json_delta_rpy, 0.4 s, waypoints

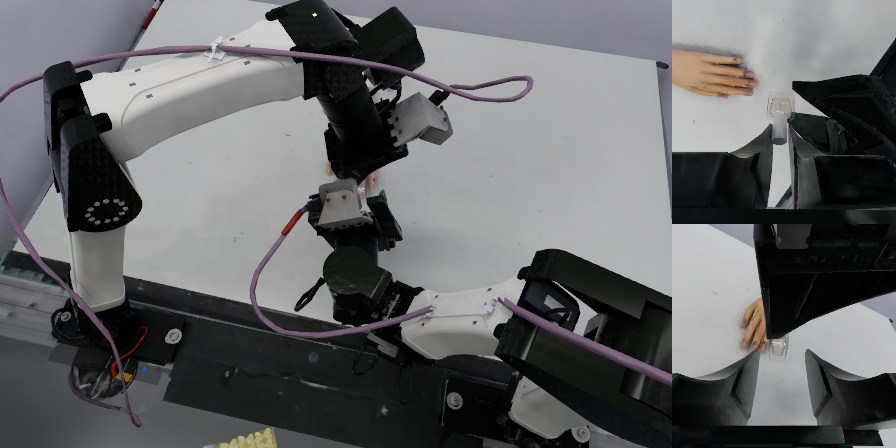R 243 -34 131, 98 20 -4, 20 -91 36, 51. L 260 -17 162, 7 -32 -94, -94 -34 5, 15. Camera -98 -71 722, 44 10 -89, 22 -98 -1

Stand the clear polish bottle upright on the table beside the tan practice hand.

{"right": {"position": {"x": 13.3, "y": 7.8, "z": -4.6}, "rotation": {"roll": -0.4, "pitch": 0.6, "yaw": 0.9}, "grip": 0.54}, "left": {"grip": 0.00}}
